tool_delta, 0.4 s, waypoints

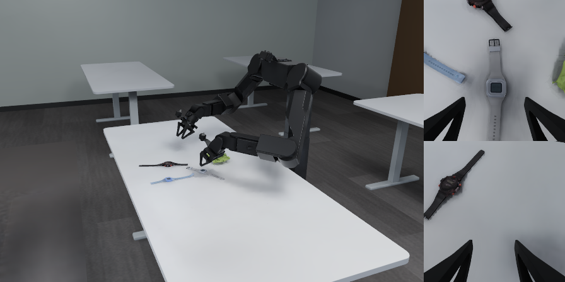R -172 698 2001, -54 75 -38, -57 0 82, 52. L -27 736 1723, -47 81 34, 58 0 81, 72. Camera 801, 0 34 94, 100 0 0

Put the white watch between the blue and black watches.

R500500500500500500502 L496501500500500500501
